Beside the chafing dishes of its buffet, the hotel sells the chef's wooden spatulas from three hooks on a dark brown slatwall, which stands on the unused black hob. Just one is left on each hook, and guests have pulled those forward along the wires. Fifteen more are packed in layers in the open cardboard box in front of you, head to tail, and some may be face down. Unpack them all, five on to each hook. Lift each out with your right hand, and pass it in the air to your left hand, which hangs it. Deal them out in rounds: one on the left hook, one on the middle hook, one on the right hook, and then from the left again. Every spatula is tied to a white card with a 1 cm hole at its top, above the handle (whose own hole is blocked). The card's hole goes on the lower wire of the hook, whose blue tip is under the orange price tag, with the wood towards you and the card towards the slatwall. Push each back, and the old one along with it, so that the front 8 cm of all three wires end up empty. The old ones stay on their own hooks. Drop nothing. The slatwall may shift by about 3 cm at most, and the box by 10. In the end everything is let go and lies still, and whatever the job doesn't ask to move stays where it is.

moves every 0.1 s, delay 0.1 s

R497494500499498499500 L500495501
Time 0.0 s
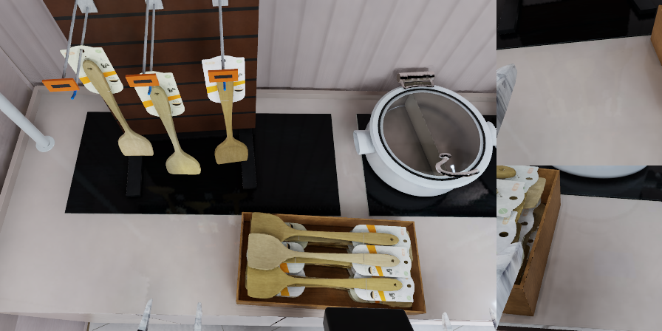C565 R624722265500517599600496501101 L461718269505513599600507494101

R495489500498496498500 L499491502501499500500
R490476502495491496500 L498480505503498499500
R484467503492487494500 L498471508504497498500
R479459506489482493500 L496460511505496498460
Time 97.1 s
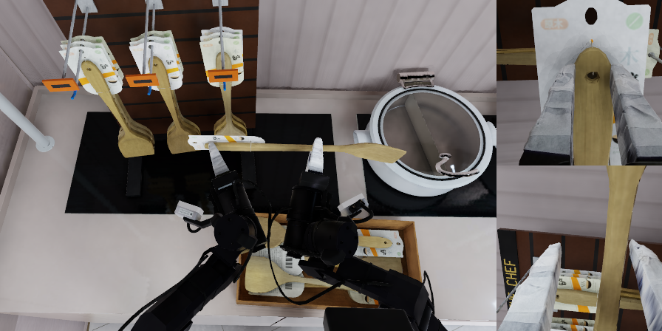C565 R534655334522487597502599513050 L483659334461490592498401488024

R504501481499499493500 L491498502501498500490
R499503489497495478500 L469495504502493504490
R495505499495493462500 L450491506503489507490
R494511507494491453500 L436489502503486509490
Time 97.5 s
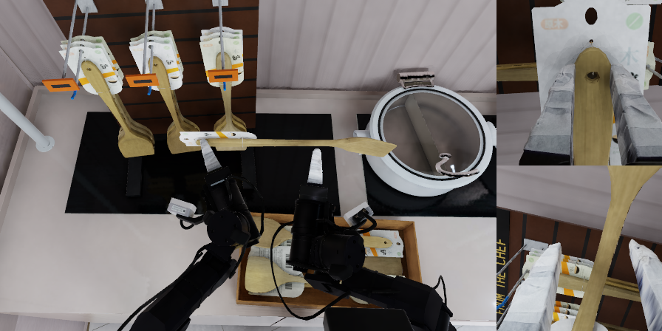C565 R533655330512485598532594510050 L473657337456485589504401486024

R494516511493489452500 L432488498503485511490
R498519510492486451540 L434486492502486513490
R502519507492484452540 L438487489500488516490
R511510501494482455536 L449487485496493520490
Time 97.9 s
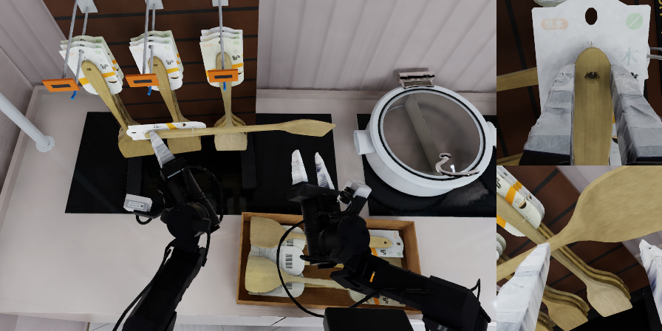C565 R530661333487495599579560514074 L452653337447475581522404485024

R515503495495480458517 L456488482493495522490
R521494487497478462507 L469490479491499525490
R524487482498475466500 L480492479490501527490
R530488475498472469500 L488493480489503528490
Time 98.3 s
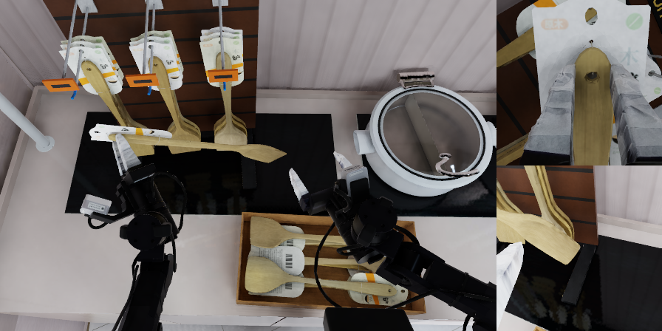C565 R535664328455522587589502546100 L439649332460466585558419496024

R533493471499470470500 L493494482488504530490
R534511464496467472500 L491488484490501533490
R535525459492464473500 L489481486493498534490
R536536455487463478500 L484475492496495535490
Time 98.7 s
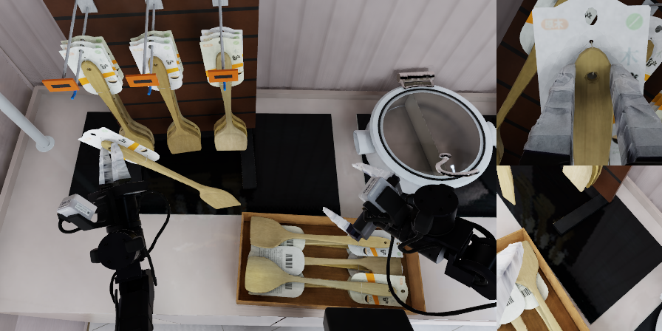C565 R546666314434546559555476580100 L437647328479466592586449500024

R535539453483464484500 L481471496498493536490
R530528460484473492500 L479476507499493529490
R523516469486482498500 L478484519499493522490
R512507485493491500500 L484495525498496511490
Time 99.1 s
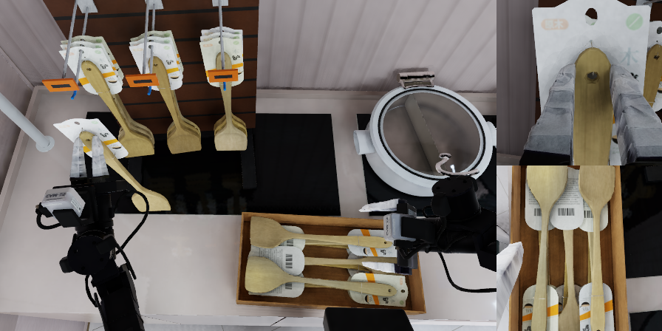C565 R557678295426566513507489599100 L433635328490459591599493508024

R505503497497498499500 L490503526498499502490
L496506517
L499505509
L499504504
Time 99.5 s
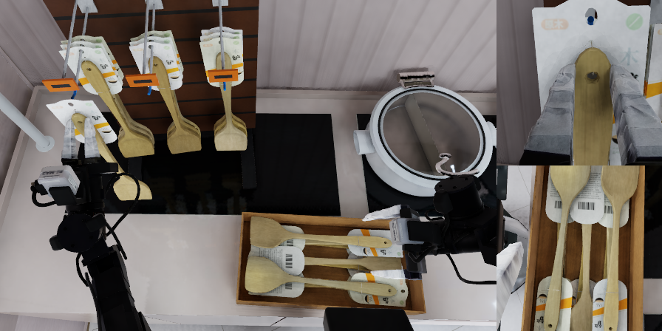C565 R559680292426567506502494600100 L429635335491460591600499509024

hold
hold
hold
R496509506499501497488 L501500502
R492517512499502495488 L501500503
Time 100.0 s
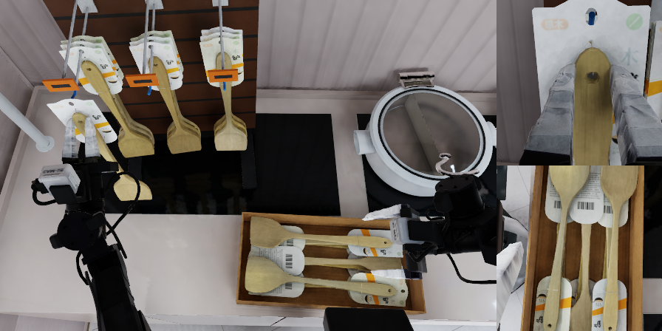C565 R559680293426567506502494600098 L429635335491460591600499509024

R482538522498502489481 L500500504
R475553529497503485487 L499501505
R470569531496503482482 L499502505
R469575530497502480487 L499503506
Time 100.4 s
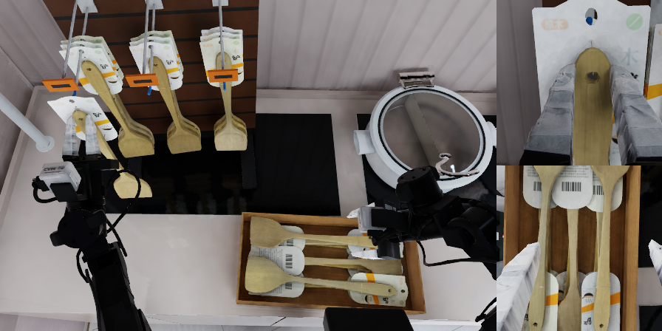C565 R553696302439579507506496600075 L429634336491460591600500509024

R472572522498501481481 L499503506
R475569516499501482487 L499503506
R482557510500501486481 L499503505
R486545506501500489487 L499503505
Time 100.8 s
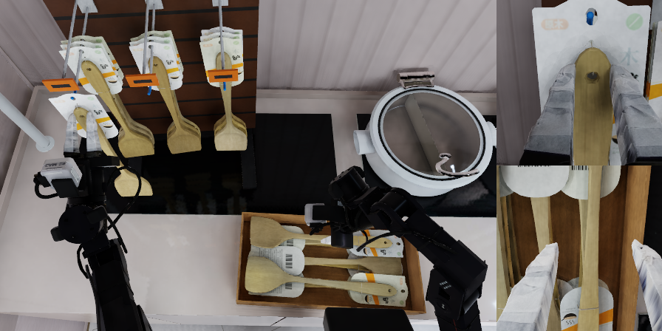C565 R543728312465593506508497600047 L429635338491460591600499509024

R492530503501500493494 L500502503
R494522500500500495500 L500501502
R497513500500500497500
R498507499
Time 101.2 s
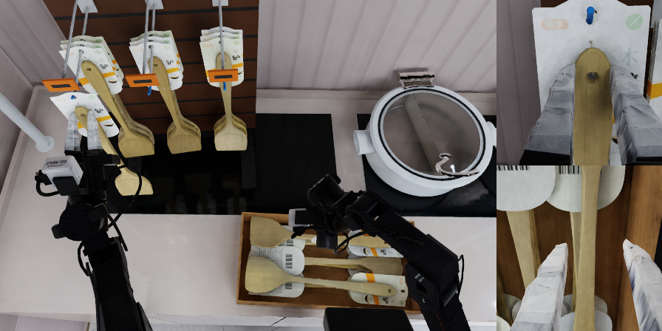C565 R542736313472596506507496600041 L429635339491460591600499509024

R499503499
hold
hold
hold
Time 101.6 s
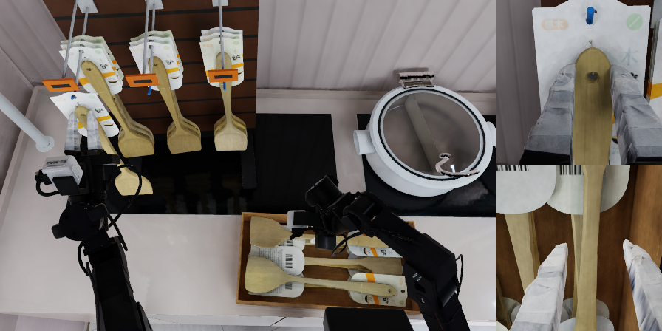C565 R541738313473596506507496600041 L429636339491460591600499509024

hold
hold
hold
hold
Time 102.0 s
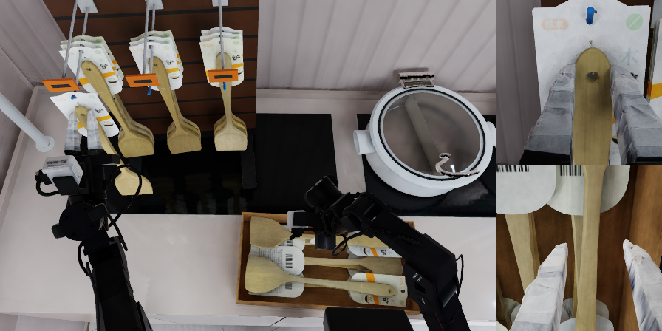C565 R541738313472596506507495600041 L429636339491460591600499509024

hold
R500507500 L499502502500500500507
R500515499 L499505505
R501522498 L499506508500500500518
R502525498 L498507511499500500518
R502521499 L497505521499500500511
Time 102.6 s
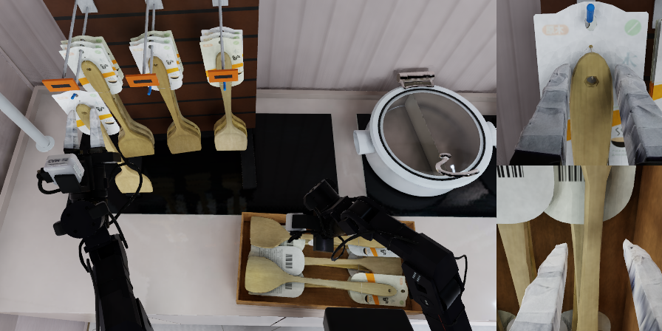C565 R541743313472596507507495600041 L429636341491459591600500509035

R502516500 L495504531500500499500
R501509501500500499490 L494505540504501499500
R502505501500501499490 L492508547506501500500
R501502501500501499464 L492511548508501500500
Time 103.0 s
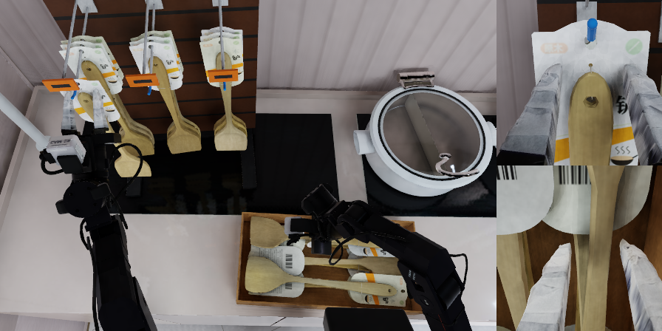C565 R541748312473596507507495600034 L428633350492452588600500510041

R501501501499500500468 L492513546508500500500
R501501501499500500484 L493514537504500500500
R501500501500500500484 L495514529501501499500
R501500501500500500484 L496510517
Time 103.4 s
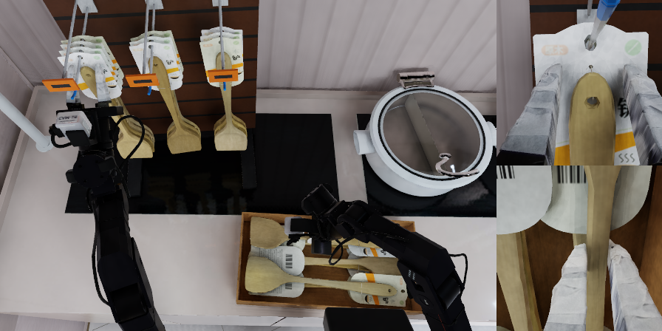C565 R541748312473596507507495600017 L426633364492442581600500510041

L498508511
R501495500 L500508496496500499500
R501490500 L501508483494500499500
R499478498 L504503456492500499508
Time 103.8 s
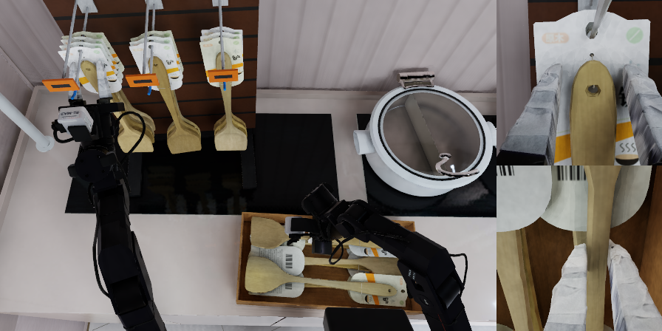C565 R541748312474596506507496600017 L426637365492445583600500510041

R498469497 L508492433492500500508
R497463494 L510483420492499500505
R497463491 L511479416493499500500
R497471491 L510480432495499500500
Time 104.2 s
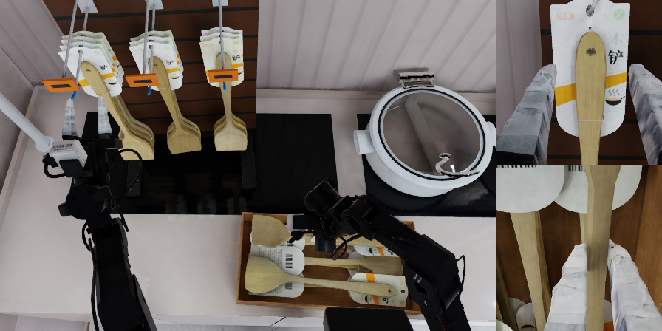C565 R542738310474596505508496600017 L428639345492458590600499509049

R497479493 L508483449497498501500
R498489496 L505491473
R498495498 L501498489
R498498499 L499502498
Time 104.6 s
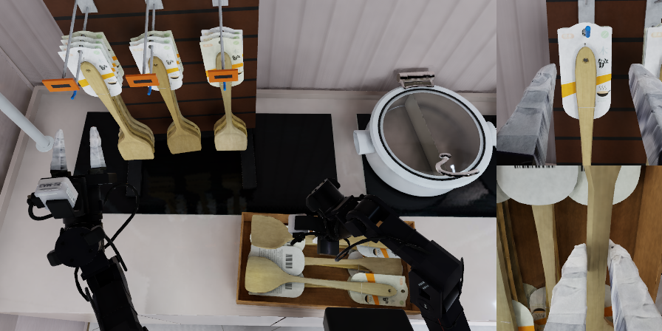C565 R541731309473596506507495600017 L430632328491460591599501510049

L498504500
R499499499 L499504500
L499503500
L499502500
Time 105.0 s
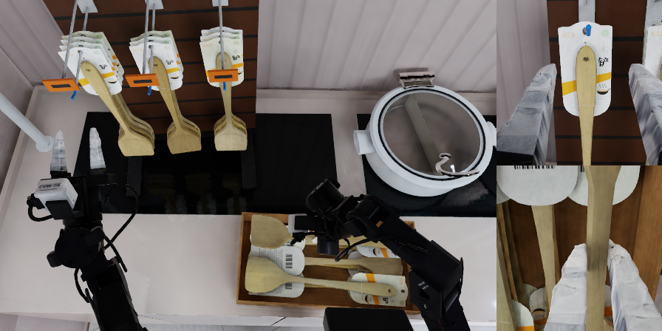C565 R541731308473596506507495600017 L430633329491461592599500510049

hold
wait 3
R497492502503504501490 L503500502502500497500
R494485503506508503490 L507500503503501494500
R486467510513516509490 L517501506506502489500
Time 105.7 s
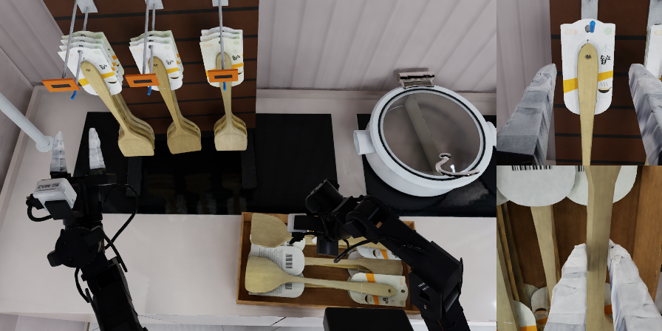C565 R540729309473596511513492599017 L430633329489461591599496510049

R481454517518523513490 L524501507508503484500
R478442526520528520490 L535504507508506480500
R477437532521531525490 L541505505508508479500
R482431538521533531490 L545506501507510479500
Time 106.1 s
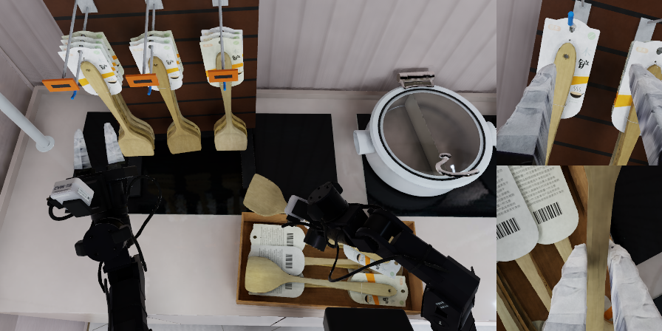C565 R534712318466583544550476583017 L437635331480456587596472508049

R486428538520532535490 L544507499507510478500
R494428538519530537490 L543507497506511478500
R499432536517529537490 L543508497505512478500
R507435532516528539490 L541509497504512478500
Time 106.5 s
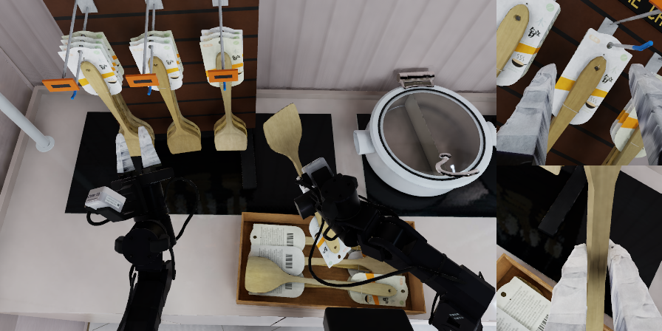C565 R530683334464547581590493543017 L452638331475456586582442494049

R510434529517526541490 L541509497504512479500
R517441524517524541490 L542510498503512479500
R522444520517523543490 L543511500502512478500
R527457514515522543490 L545512504502512477500
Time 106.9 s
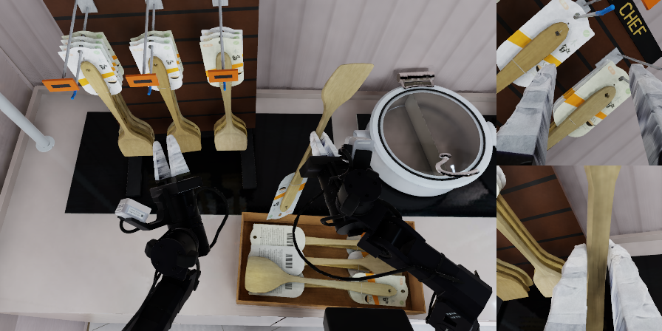C565 R538654345487504599587549509017 L467641328473460587554418479049

R530462509516521544490 L548512506502512476500
R529474502515519544490 L552513510502511475500
R528483496514517544490 L556515512501511475500
R519496491511513538490 L558519516501509477500
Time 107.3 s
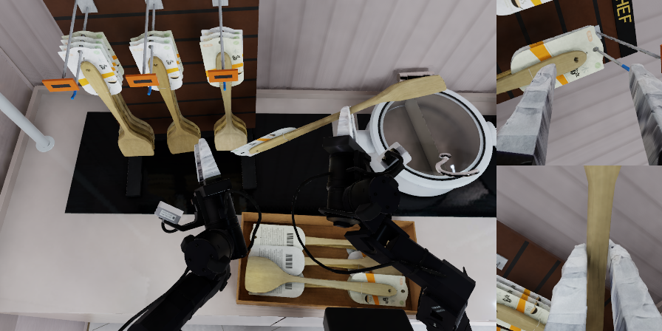C565 R551642346521485597543590504017 L484645330471467590517406471049

R511503486509510534490 L557520518501507478500
R503506488506506523490 L546519517500505485500
R499506491504503514490 L535517513499503491500
R500503496502501507490 L518510507500501496500
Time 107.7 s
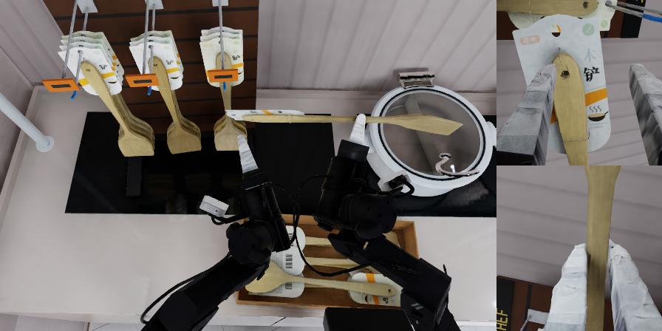C565 R553644342536486592513599510017 L498650334469473591494405470049

L509504503
R501498500 L503502500
hold
hold
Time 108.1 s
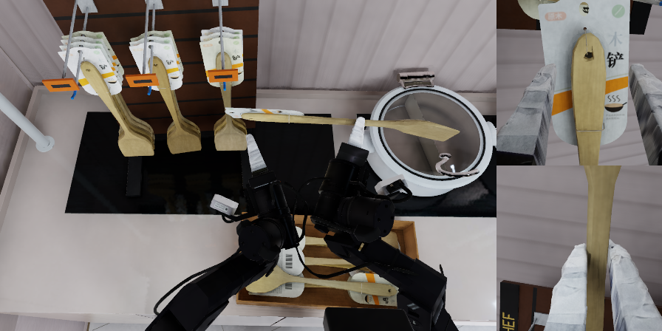C565 R553645342537487592509599510017 L501652335469474591491405470049

hold
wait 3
L498497513497503501500
L495493525495507503500
L491490525497503503500
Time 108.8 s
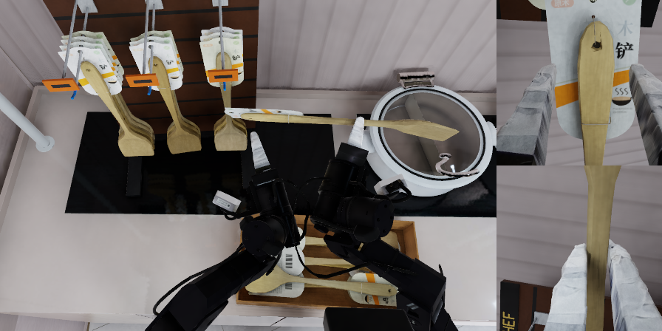C565 R553645342537487592508599511017 L504653339474477594491404474049

L489487518
L496492515501500500492
L500498514499500501492
L500501510
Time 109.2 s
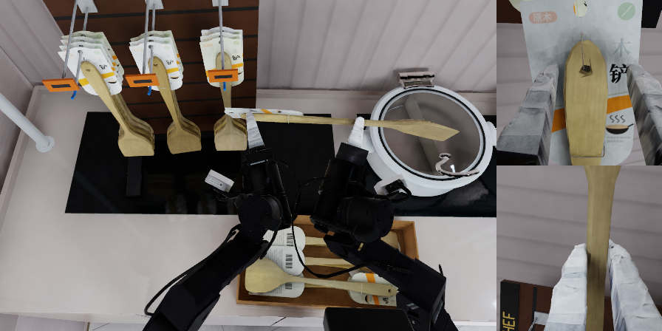C565 R553645342537487592508599511017 L501648345476477594491404474045

L500500506
L499501504500500500460
L499501503500500500460
L499501502500500500473
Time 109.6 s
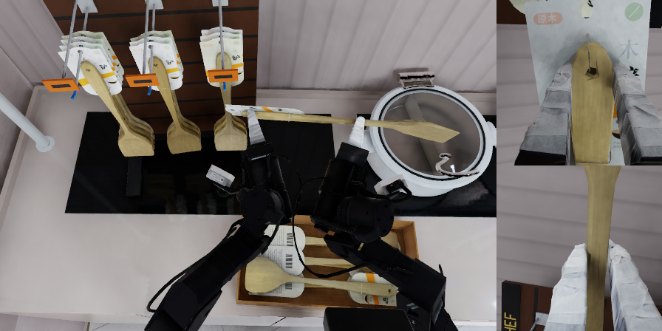C565 R553645342537487592508599511017 L502648347476477594492404474026

L499501502500499500475
L499501502500499500475
L499501502500500500475
L499501501
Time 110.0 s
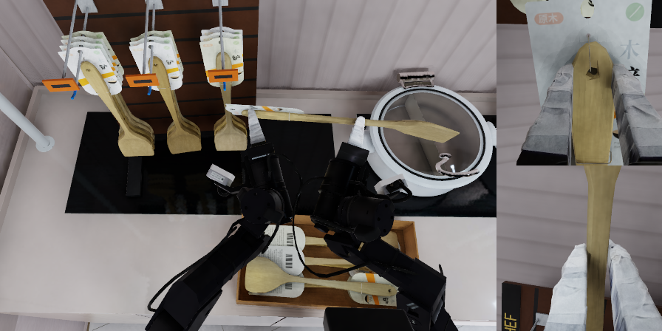C565 R553645342537487592508599511017 L502648347476477594492404474026

hold
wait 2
R500500499500500500534
R500500499500500499534
R501499499500500500526
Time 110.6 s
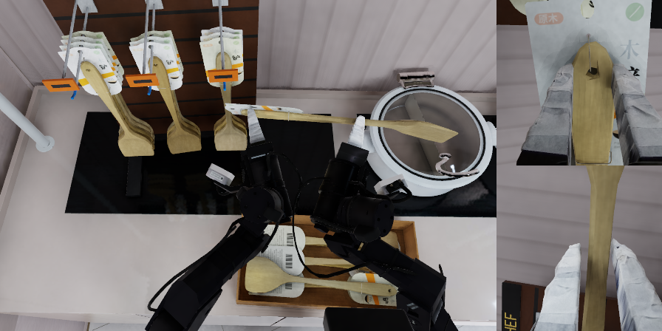C565 R553645342537487592508599511033 L501649348476477594492404474026

R500501501500500500507 L501499498
L501498498
L501498499
hold
R500501497
R500500493
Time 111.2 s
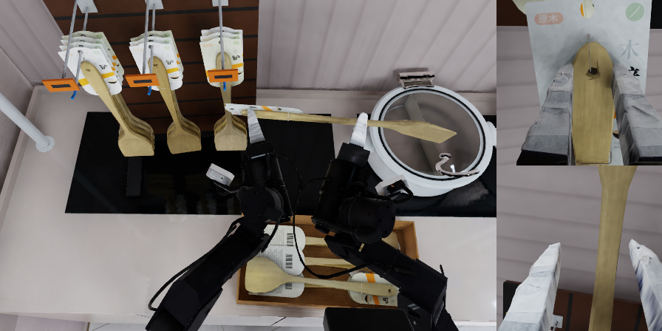C565 R553645341537486592508599511050 L501649348476477594492404475026

R501498486500499497500 L497500499500499500490
R503496480500499495500 L493500499499497501490
R502486483498495481500 L473501495497490503490
R499477488496491467500 L454501491494484504490
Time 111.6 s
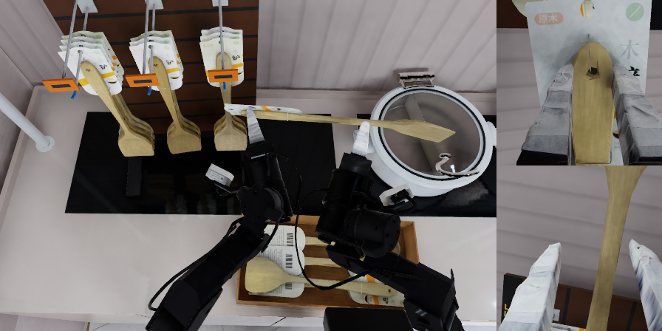C565 R553643336534484593517598511050 L500650348474478594495403476026

R499477493495488458500 L440497485494480505490
R498481495495486455500 L436494480494480506490
R498495496494484453540 L438491475494482507490
R500503495494483454540 L441490472494484509490
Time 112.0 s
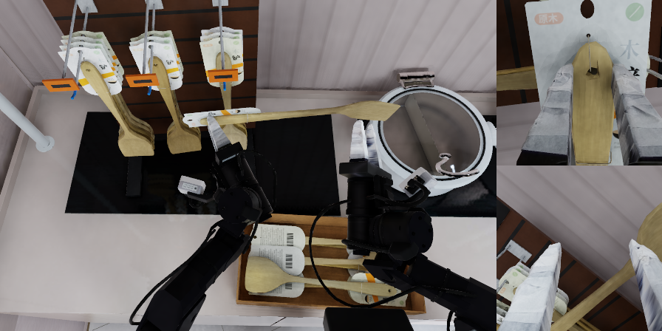C565 R551635333503478598568572514057 L479651343452484586509401487026

R504511489494480456536 L449485470496490513490
R508514484495478458517 L456481469496495516490
R515517478496476461506 L469476467498502522490
R516519474496473464500 L479472466499508528490
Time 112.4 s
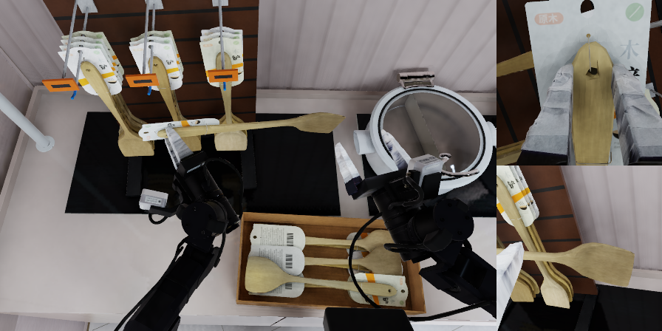C565 R550640328462497593590521537100 L462647335448479583533406497026

R516527470495471465500 L492474467499510534490
R515531467495470467500 L500477469498510539490
R513544464492468470500 L503483480496505540490
R510554463490466471500 L500487488496497541490
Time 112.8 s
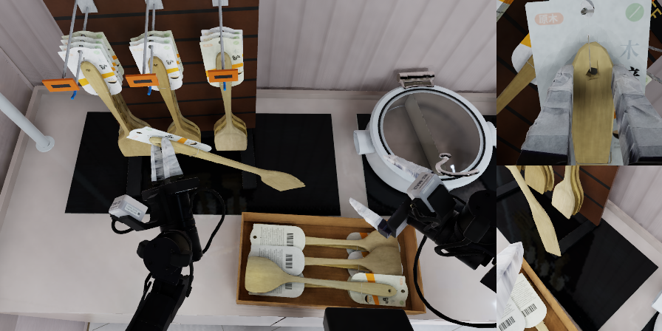C565 R554653313431531565564483575100 L463639326479463591576435491026

R511557463487467475500 L498493503494492539490
R510555463484469480500 L496497514493489537490
R510541470486476487500 L493497526495491529490
R508527476488482493500 L492502536495492522490
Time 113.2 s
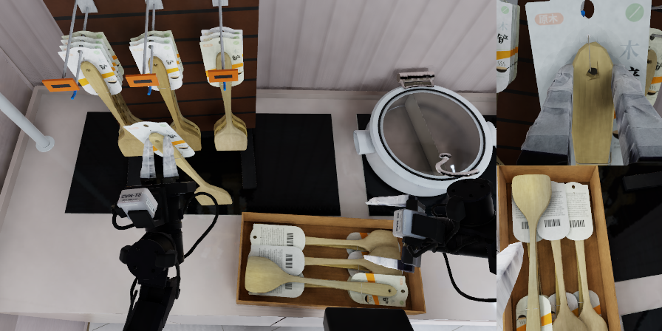C565 R557675297425562520515486598100 L463635327492461592599485502026

R505512488494491497500 L492506535496494512490
R503503497498498499500 L495507530497498504490
R501498501 L497505518
R501498501 L498504508
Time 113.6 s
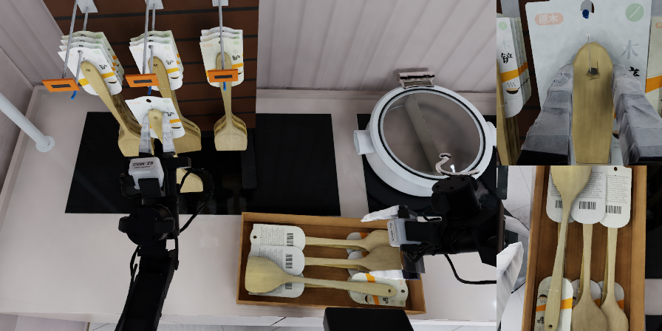C565 R559681292426567505502494600100 L461635338493463593600501508026

L499501502
hold
hold
hold
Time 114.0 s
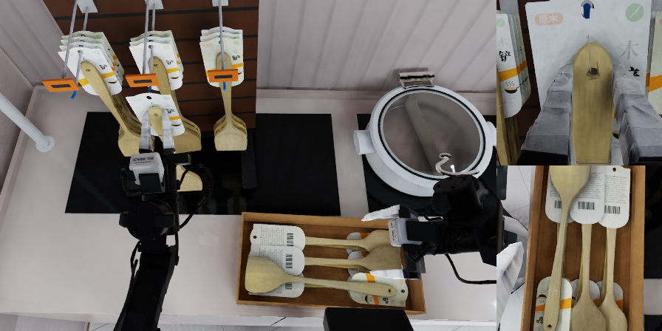C565 R559680292426567506502494600100 L461636340493463593600501508026

hold
R495511501499501496488 L500500501
R489521502498502493488 L500500502
R478543500498503487482 L500500504
R471564499499504481487 L500500505
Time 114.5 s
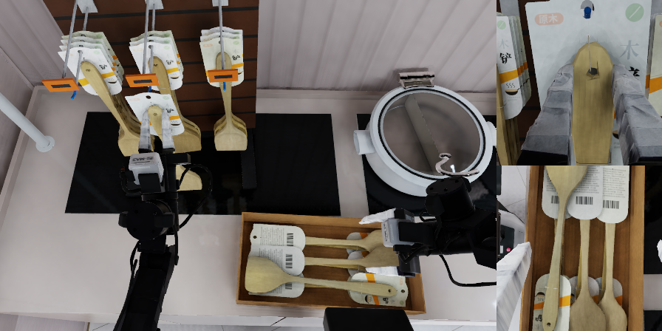C565 R557685293431571509505493600087 L461635340493463593600501508026

R468578489500504477481 L500501506
R469582482502504476487 L500501505
R475575475505502479482 L499502505
R482569474507502481487 L499503505
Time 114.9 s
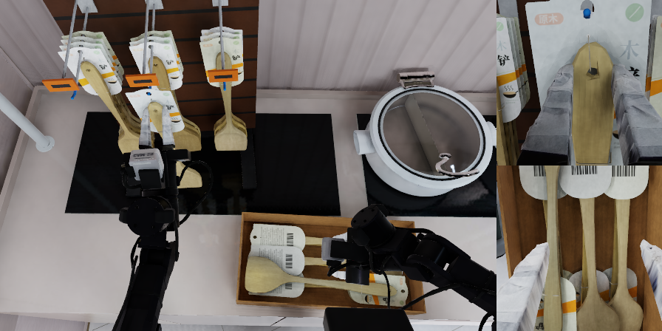C565 R544717290460590518511485598059 L461635341493463593600501508026

R490555477506502485481 L499503505
R494543480505501489487 L500503505
R497529488504501492493 L500501503
R499522491502500494500 L500501502
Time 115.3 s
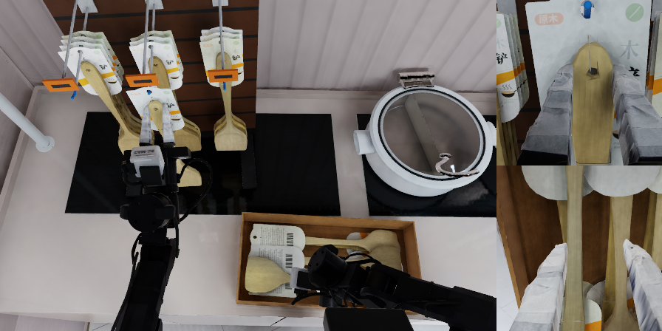C565 R542733284475593526511476597041 L461636343493463593600502509026

R499513495501500497500
R500508497
R499504499
R499502499
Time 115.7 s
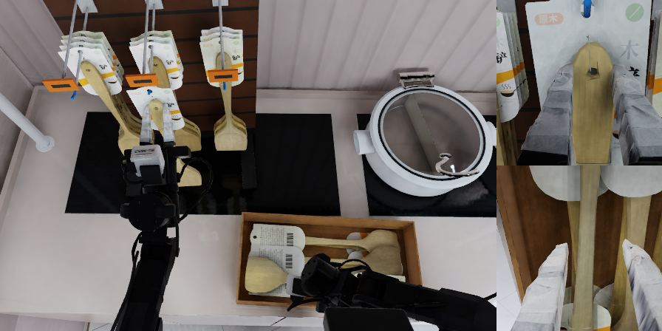C565 R542737283479594527510475596041 L461636343493463593600502509026

hold
hold
hold
hold
hold
